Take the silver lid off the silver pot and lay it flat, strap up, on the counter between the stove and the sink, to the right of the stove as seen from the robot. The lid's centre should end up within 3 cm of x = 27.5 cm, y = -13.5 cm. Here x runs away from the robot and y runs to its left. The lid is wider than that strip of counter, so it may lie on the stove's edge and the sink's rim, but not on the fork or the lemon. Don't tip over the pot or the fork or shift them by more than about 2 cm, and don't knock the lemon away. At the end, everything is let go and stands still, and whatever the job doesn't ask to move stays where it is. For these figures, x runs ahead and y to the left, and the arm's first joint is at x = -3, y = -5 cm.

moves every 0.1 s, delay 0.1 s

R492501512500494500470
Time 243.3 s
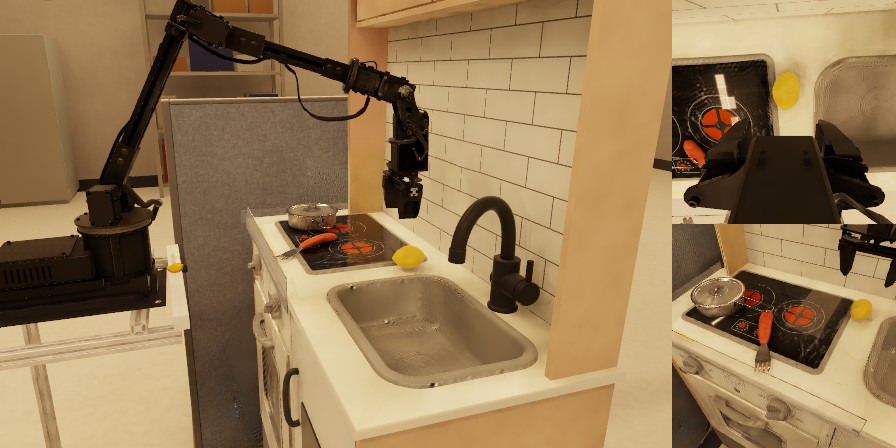C517 R523551424502600501476499597056

R484500528500488500470
R484499527500489500482
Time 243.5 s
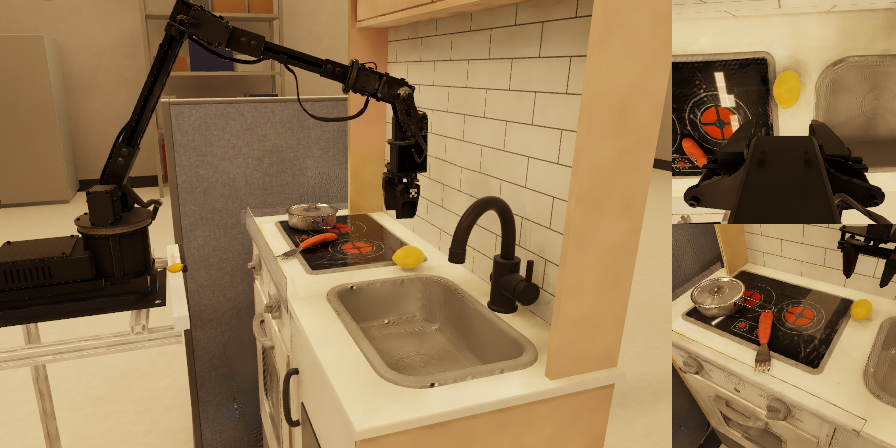C517 R521552425500600501473499596037

R484497534500489498500
R481497536500489498500
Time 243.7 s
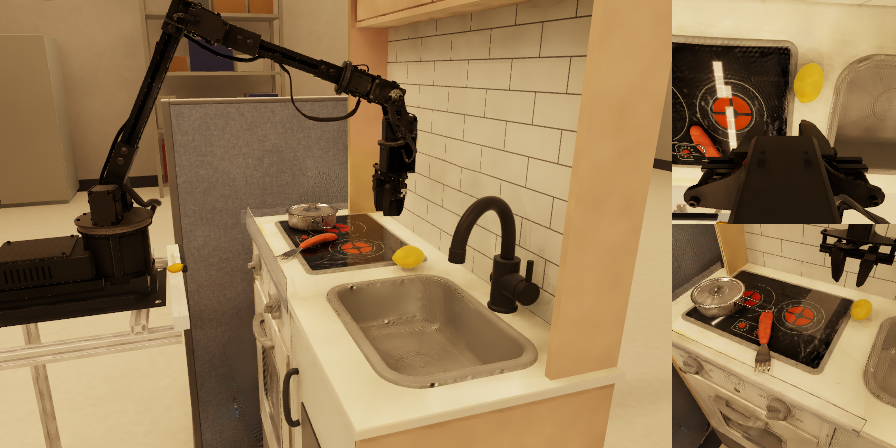C517 R518552430499600501466499594027

R478498538500487499500
R486497527501491498500
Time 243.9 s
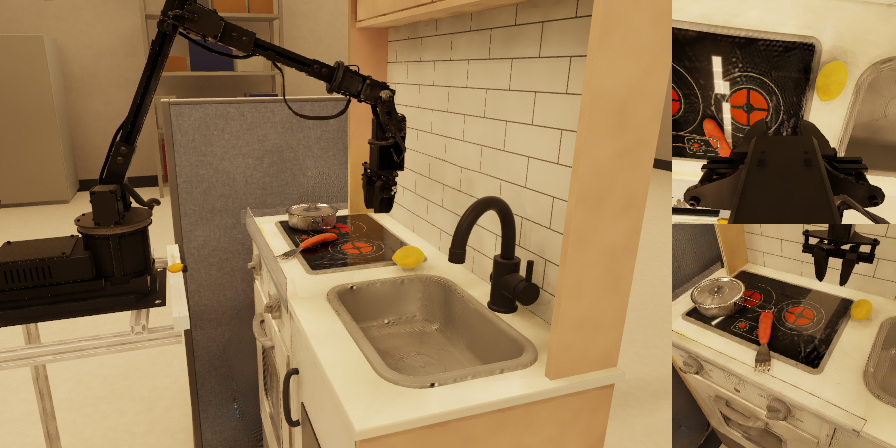C517 R514553435499600501459499591027

R486497527501491498500
R482497531500490498500
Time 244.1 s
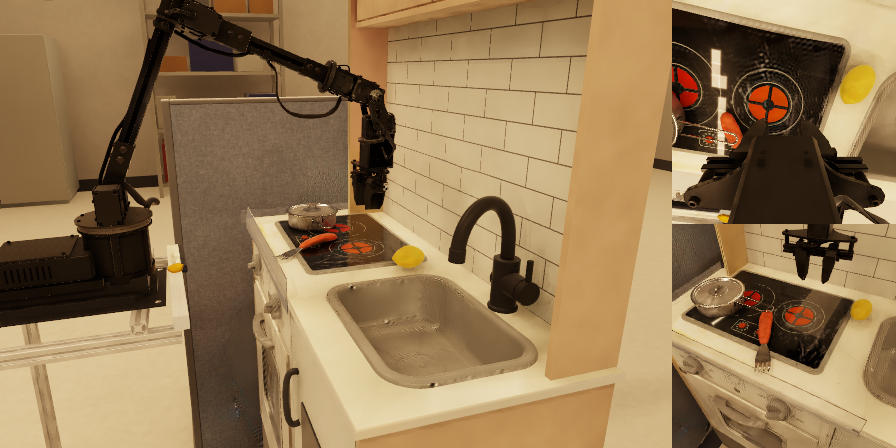C517 R512553440498600500453499588027

R479498536500488499500
R484498529501491499500
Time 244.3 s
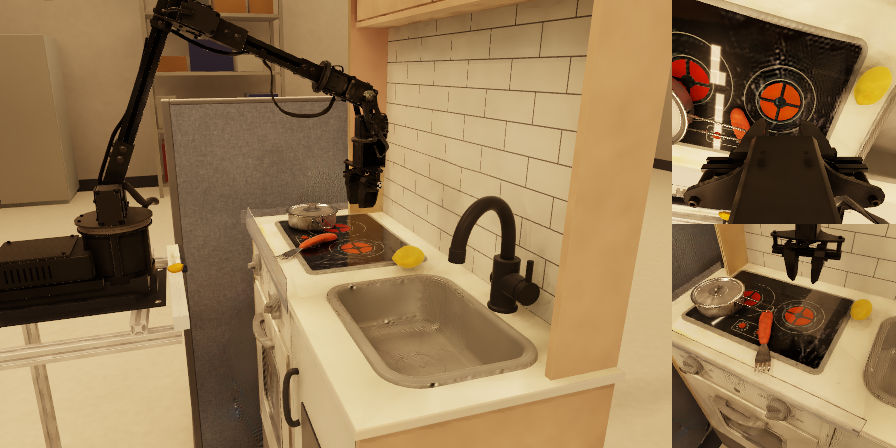C517 R509553445498600500448499585027

R484498527501492498500
R481498532500490498500
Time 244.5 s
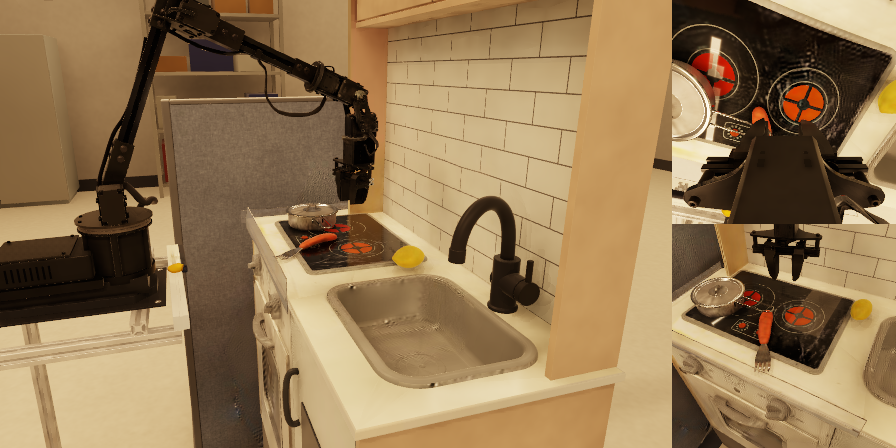C517 R506553450498600500442499581027

R478499536500488499500
R483498528501490499500
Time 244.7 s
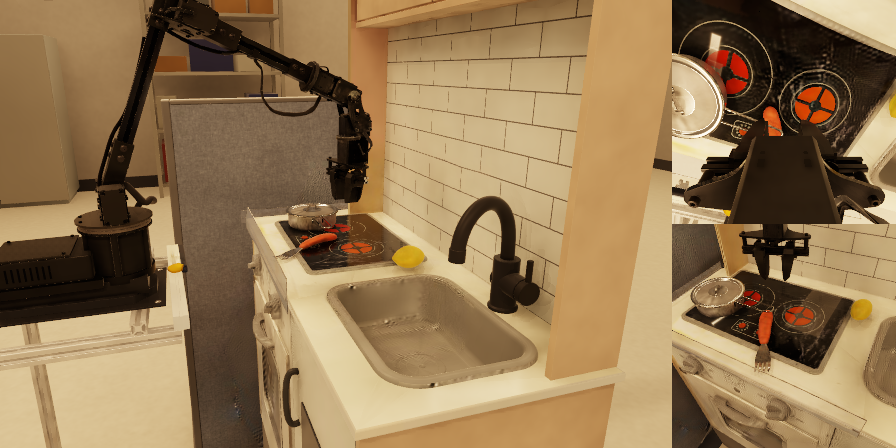C517 R503553454498600499437499578027

R483499526501491499500
R480499531501490499500
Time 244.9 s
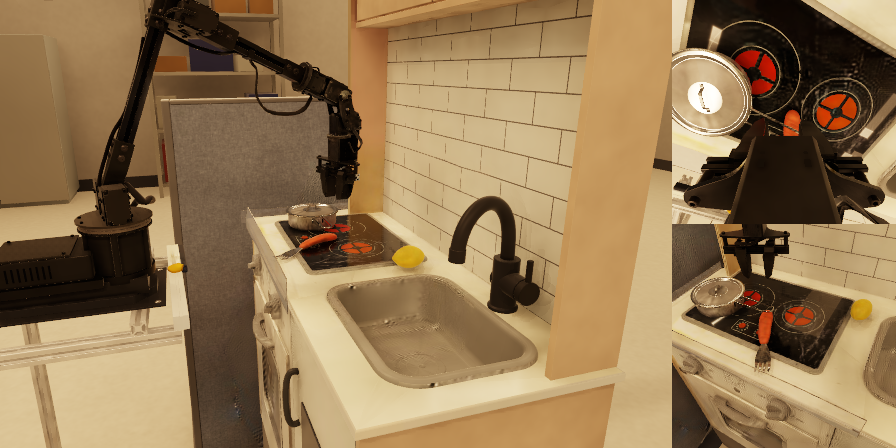C517 R500554459498600499432499573027

R479500532501490499500
R482500528501491499500
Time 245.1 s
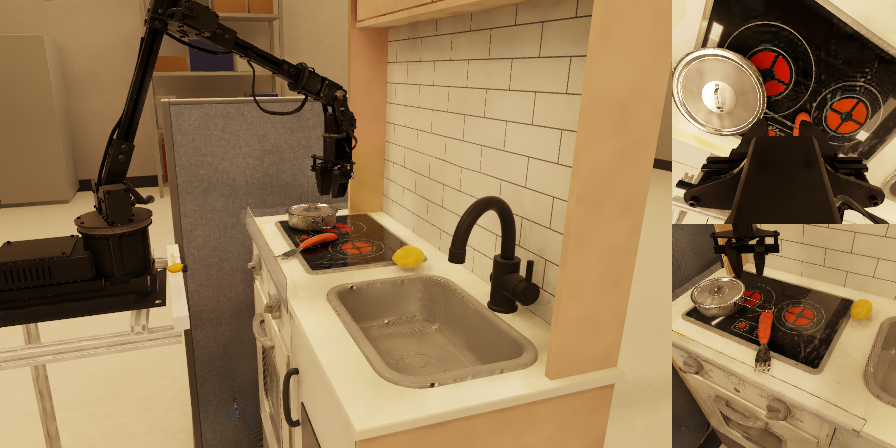C517 R497554463498600499428499569027

R486504522501496499500
R489507518
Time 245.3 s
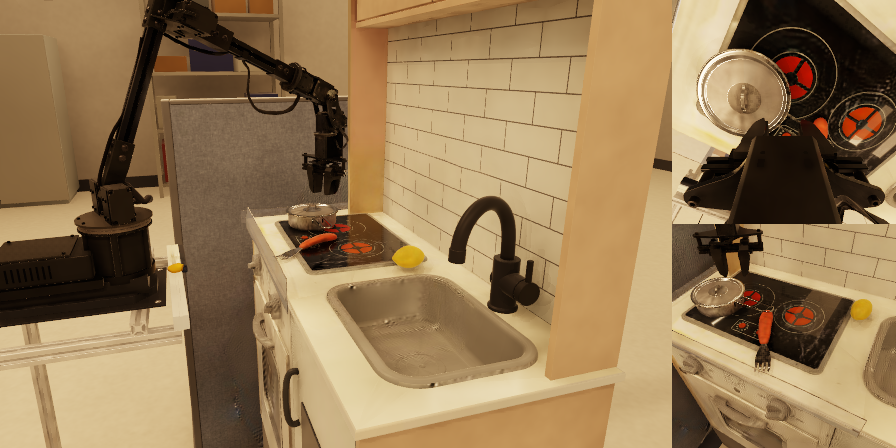C517 R494554468498600499424499565027

R489509516
R490508514
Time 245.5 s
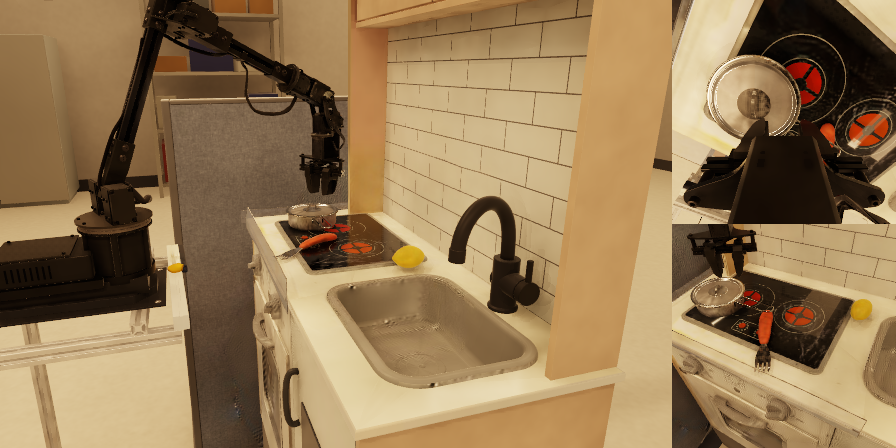C517 R493555470499600499423500564027

R491507512
R492506510
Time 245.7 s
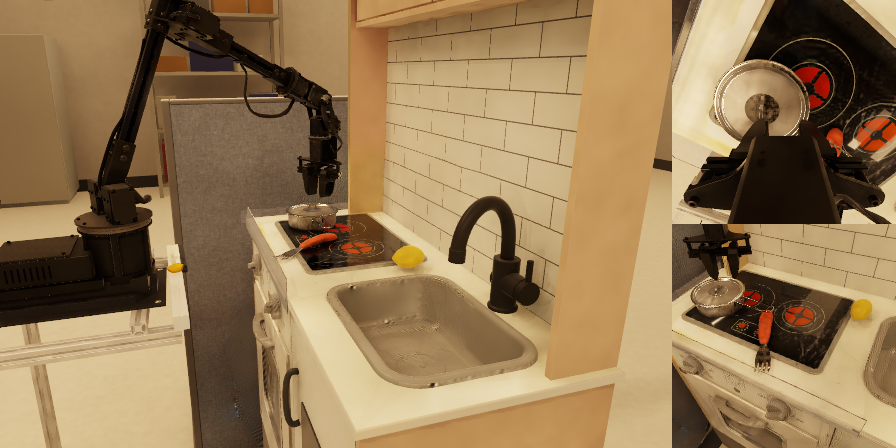C517 R492556472499600499423500564027

R493506509
R493505510
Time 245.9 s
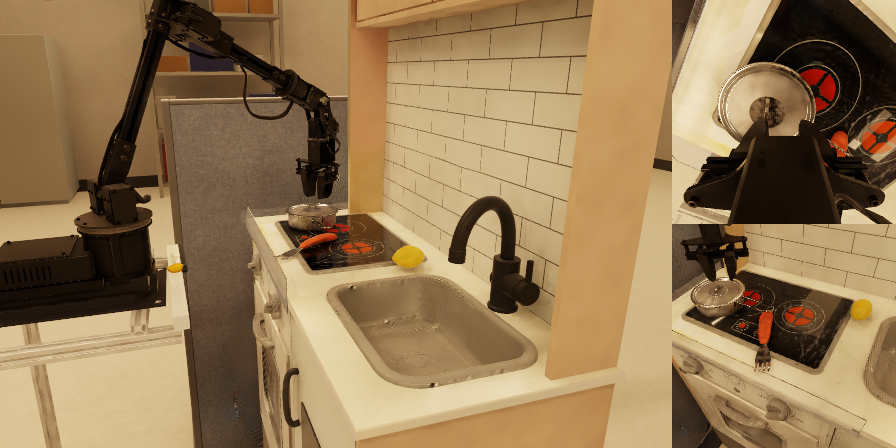C517 R491557473499600499423500564027

R493505510
R493504509
